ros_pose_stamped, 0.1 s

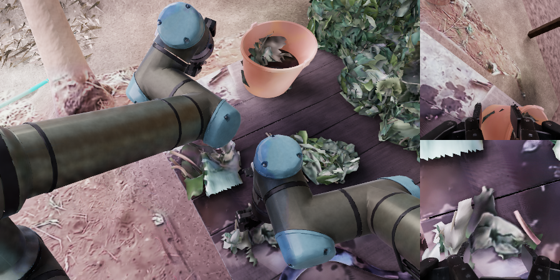R 276 -47 63, 0 0 -100, 35 -94 0, 70. L 647 151 246, 66 5 -75, 73 -30 62, 40. Camera -11 -23 833, 55 16 -82, 17 -98 -8
right_pose: {position: {x: 0.2756, y: -0.0467, z: 0.0630}, orientation: {x: 0.984, y: 0.177, z: 0.000, w: 0.002}}
right_gripper: {position: 0.0697}
left_pose: {position: {x: 0.6473, y: 0.1507, z: 0.2461}, orientation: {x: 0.751, y: 0.559, z: 0.296, w: 0.190}}
left_gripper: {position: 0.0401}

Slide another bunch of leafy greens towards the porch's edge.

right_pose: {position: {x: 0.2980, y: -0.0161, z: 0.0612}, orientation: {x: 0.984, y: 0.178, z: 0.000, w: 0.002}}
right_gripper: {position: 0.0702}
left_pose: {position: {x: 0.6130, y: 0.2148, z: 0.2258}, orientation: {x: 0.725, y: 0.544, z: 0.328, w: 0.267}}
left_gripper: {position: 0.0394}
